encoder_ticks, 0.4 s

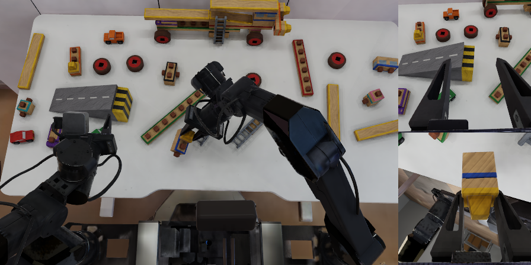R joints 43 137 -101 37 35 60, 280 58 97, -21 57 -79, -25 -81 -52, 31. L joints -32 68 -20 -23 28 -13, 269 255 243, 92 -3 -40, -3 -100 1, 48. Camera -1 33 954, 32 0 -95, 0 -100 0
2535,3602,904,2463,2444,2725,31,1689,2819,1823,1784,2366,1900,48

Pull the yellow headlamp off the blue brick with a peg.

2535,3602,904,2463,2444,2725,0,1561,2945,1797,1764,2461,1881,48
